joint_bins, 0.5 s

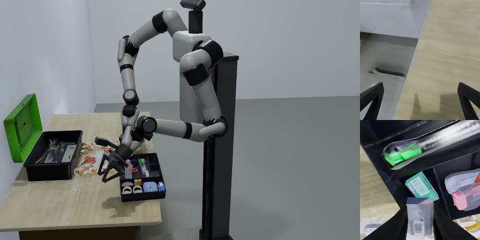R joints -55 35 -103 -102 -32 19 -48, 318 -75 63, 0 0 -100, 55 83 -1, 27. L joints 21 20 5 -132 3 59 -2, 512 271 151, 74 10 -66, -2 -98 -18, 89. Torso joints 702. Base. Camera 750 1572 836, -36 -87 -34, -92 38 0

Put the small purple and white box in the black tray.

136 120 128 142 121 121 130 0 128 128 128 128 128 128 128 252 128 128 128 128
